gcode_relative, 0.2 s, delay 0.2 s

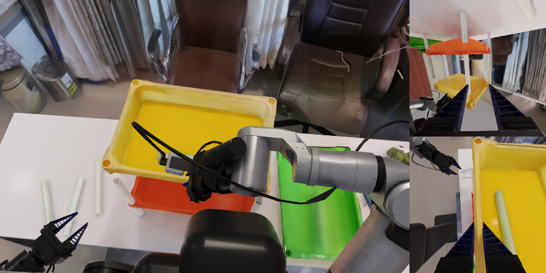R 289 84 447, 13 57 -81, 99 -10 9, 18. L 213 429 229, 80 -58 -18, 59 81 0, 51. Camera 7 2 1204, 48 5 -87, 8 -100 -1

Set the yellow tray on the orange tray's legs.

T1 G91 G1 X0.0 Y0.6 Z-2.1 A-0.4 B-0.1 C0.9 S0.0
T2 G91 G1 X0.0 Y0.0 Z0.0 A0.0 B0.0 C0.0 S51.6
